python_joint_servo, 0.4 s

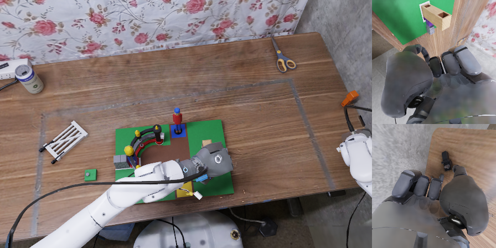R joints -74 -68 -1 -100 -61 -20 49, 376 -630 26, -50 -48 -72, -78 62 12, 32, tips -69 -144 225, -66 -187 228, -24 -140 128, -9 -151 127, 10 -155 115. L joints 29 41 53 -126 61 -23 -29, 375 -108 153, 25 -3 -97, 52 -84 16, 0, tips -58 169 200, -59 175 202, -31 151 116, -11 156 108, 6 158 101. Camera 112 38 1037, 45 -8 -89, -17 -98 0
right.servo_j([-1.286, -1.179, -0.026, -1.750, -1.062, -0.351, 0.854])
right.gripper.move(0.032)
right.move_thumb(-0.069, -0.144, 0.225)
right.move_index(-0.066, -0.187, 0.228)
right.move_middle(-0.024, -0.140, 0.128)
right.move_ring(-0.009, -0.151, 0.127)
right.move_little(0.010, -0.155, 0.115)
left.servo_j([0.512, 0.709, 0.919, -2.192, 1.057, -0.394, -0.500])
left.gripper.move(0.000)
left.move_thumb(-0.058, 0.169, 0.200)
left.move_index(-0.059, 0.175, 0.202)
left.move_middle(-0.031, 0.151, 0.116)
left.move_ring(-0.011, 0.156, 0.108)
left.move_little(0.006, 0.158, 0.101)

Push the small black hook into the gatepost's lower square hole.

right.servo_j([-1.318, -1.169, -0.015, -1.721, -1.055, -0.343, 0.807])
right.move_thumb(-0.069, -0.143, 0.225)
right.move_index(-0.065, -0.187, 0.228)
left.move_thumb(-0.058, 0.168, 0.201)
left.move_index(-0.059, 0.174, 0.202)
